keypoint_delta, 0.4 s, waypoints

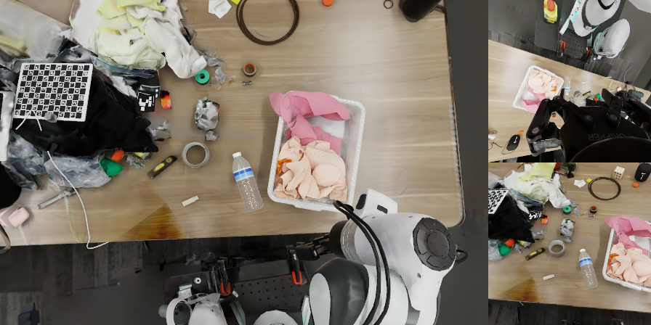R 153 867 -80, -28 96 -7, -88 -28 -38, 87. Camera 1352, 0 100 10, 100 0 0

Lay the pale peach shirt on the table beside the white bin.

R511529538512499496504506512
